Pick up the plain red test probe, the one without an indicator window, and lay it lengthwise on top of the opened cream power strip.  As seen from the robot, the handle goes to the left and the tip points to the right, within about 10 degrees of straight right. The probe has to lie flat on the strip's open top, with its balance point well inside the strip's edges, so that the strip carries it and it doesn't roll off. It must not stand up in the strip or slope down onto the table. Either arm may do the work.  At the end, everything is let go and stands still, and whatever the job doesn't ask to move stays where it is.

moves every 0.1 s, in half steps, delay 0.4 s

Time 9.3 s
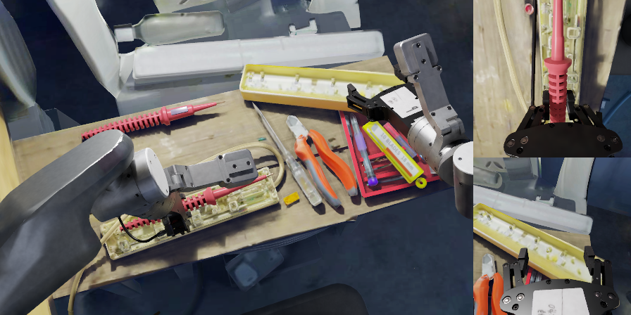C574 R552715344470560575592497539070e607704230 L480729299516598511533505406020e414646239

L498512499
L499504502
hold
hold
hold
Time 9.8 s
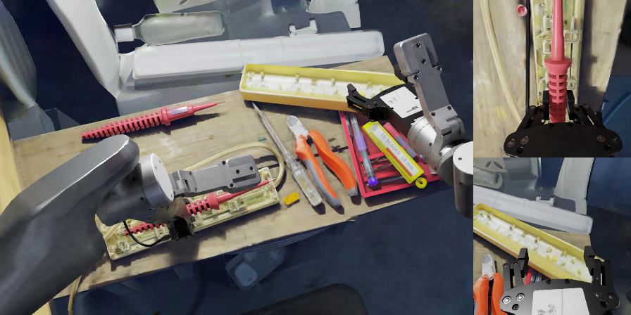C574 R552715344470560575592497539070e607704230 L481732298516598510534504406020e415646239

hold
hold
L501502498498500499520
L501502498498500499520
L500500500500500500517
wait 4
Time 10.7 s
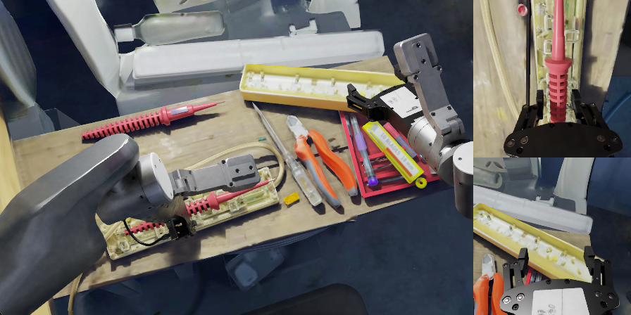C574 R552715344470560575592497539070e607704230 L481732298517598510534504406038e415645240

L500472500
L500444500
L500408504
L499386506
L500422509
L499470508
Le502490501
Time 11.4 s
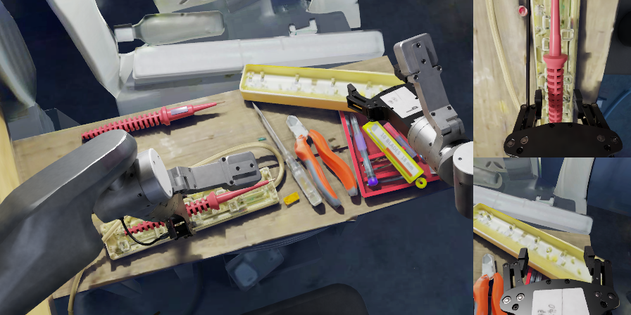C574 R552715344470560575592497539070e607704230 L481723297516598508534502406039e414642239

Le501490503
hold
hold
hold
hold
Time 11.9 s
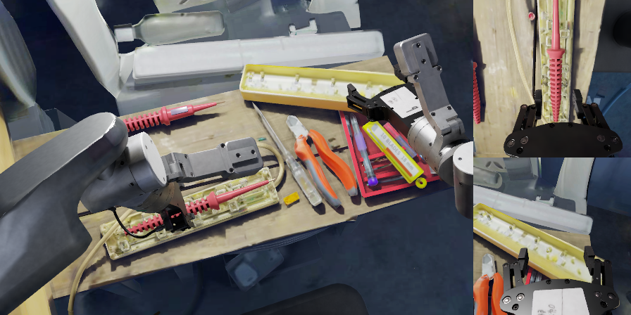C574 R552715344470560575592497539070e607704230 L481713298517598510534503406039e413635239

hold
hold
hold
hold
hold
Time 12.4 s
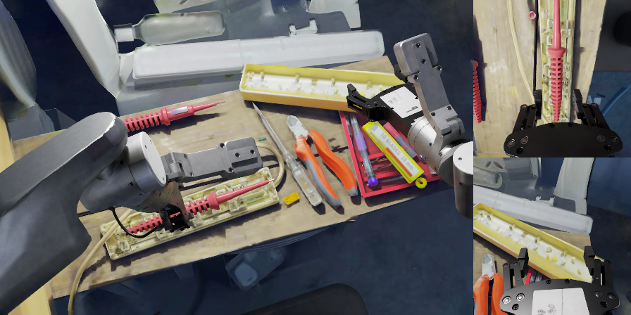C574 R552715344470560575592497539070e607704230 L481713298516598510534504406039e413635239

hold
hold
hold
hold
hold
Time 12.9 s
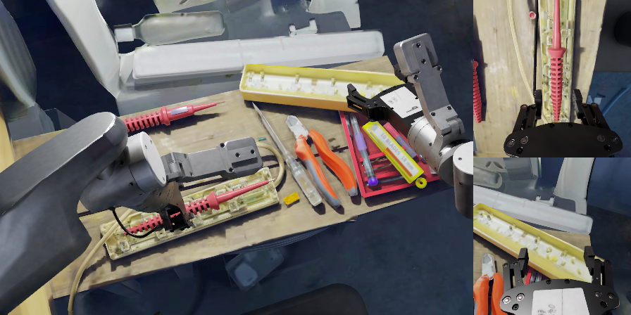C574 R552715344470560575592497539070e607704230 L481713298516598510534504406039e413635239

done
